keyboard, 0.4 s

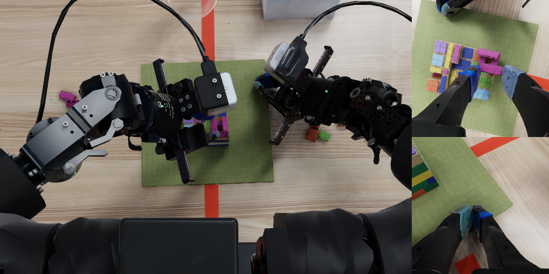R 67 836 337, -69 59 42, 51 0 86, 0. L -4 774 250, 56 81 14, 24 0 -97, 23. Camera 849, -1 96 29, 100 1 0

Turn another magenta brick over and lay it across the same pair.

R> a4 r8 w4 L> a2 r5 w1 j10 x10
